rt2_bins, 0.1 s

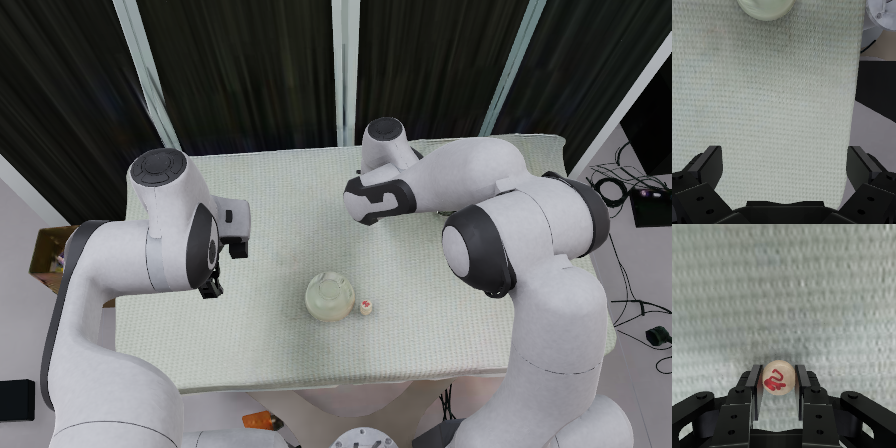R 580 -90 29, 0 0 -100, -99 12 0, 22. L 334 244 311, -1 0 -100, -100 0 1, 85. Camera -31 45 1164, 45 -2 -89, -8 -100 -2

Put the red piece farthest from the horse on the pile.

0 121 130 137 128 128 128 254 128 128 128 128 128 128 0
